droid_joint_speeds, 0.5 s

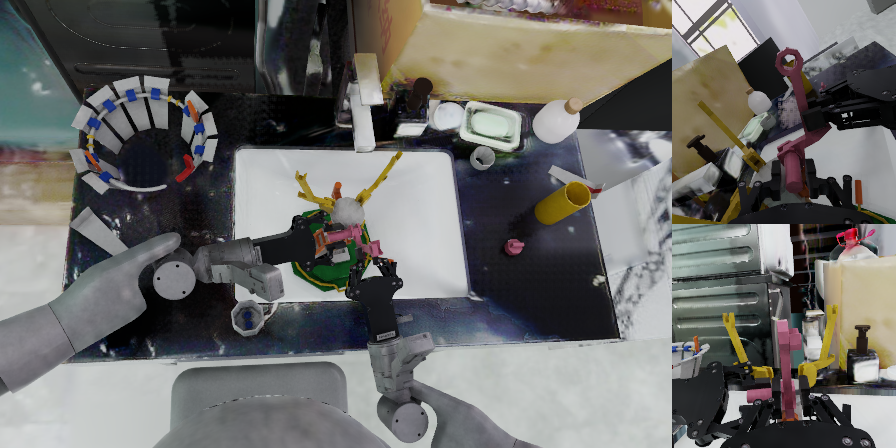R joints -19 54 -50 -117 3 -38 -56, 329 -161 124, 95 20 25, 21 -98 -1, 17. L joints -37 36 76 -94 -14 -23 -9, 367 -116 98, 22 -97 -3, -84 -18 -52, 23. Camera 138 10 881, 30 -15 -94, -5 -99 15

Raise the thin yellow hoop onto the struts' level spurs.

[-0.15, 0.79, 0.10, -0.11, 0.09, -0.23, 0.12, 0.66, 0.04, 0.23, -0.02, -0.10, -0.03, -0.12, -0.02, 0.66]
